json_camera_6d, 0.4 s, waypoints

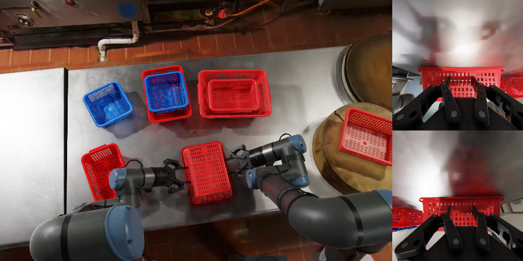R 136 154 1243, -81 34 48, 20 92 -33, 56. L -39 187 1225, 78 6 62, -19 -93 32, 56. Camera 1255, 4 -34 -94
{"right": {"position": [0.136, 0.154, 1.243], "rotation": [0.558, 0.168, 0.812, 0.197, 0.924, -0.327], "gripper": 0.056}, "left": {"position": [-0.039, 0.187, 1.225], "rotation": [-0.595, 0.371, 0.713, -0.192, -0.927, 0.322], "gripper": 0.056}}

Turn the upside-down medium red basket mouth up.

{"right": {"position": [0.134, 0.171, 1.236], "rotation": [0.570, 0.309, 0.762, -0.050, 0.938, -0.343], "gripper": 0.056}, "left": {"position": [-0.043, 0.162, 1.233], "rotation": [-0.604, 0.236, 0.761, 0.062, -0.938, 0.340], "gripper": 0.056}}
